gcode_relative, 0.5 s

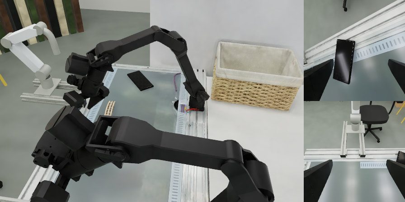R -353 -302 275, -77 0 -64, 1 100 0, 86. L -433 65 132, -41 -22 -89, 33 87 -37, 86. Camera -80 -596 774, -11 76 -65, 99 14 1

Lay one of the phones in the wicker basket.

T2 G91 G1 X3.7 Y-74.8 Z-43.5 A-0.9 B-7.4 C-3.4 S86.0
